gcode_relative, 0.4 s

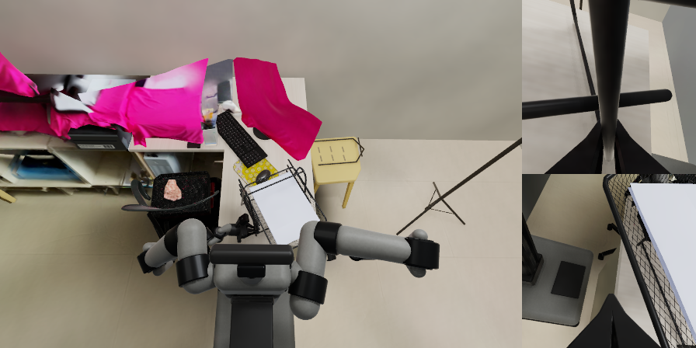R 148 -222 213, 6 79 -61, 95 14 28, 0. L 273 -3 48, 9 -93 -37, -96 -18 21, 8. Camera -143 -11 1314, 50 -1 -87, 1 -100 1

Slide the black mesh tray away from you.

T1 G91 G1 X11.8 Y9.0 Z-5.8 A-0.2 B0.0 C-0.1 S0.0
T2 G91 G1 X0.9 Y2.0 Z0.1 A0.5 B-0.4 C0.0 S0.0
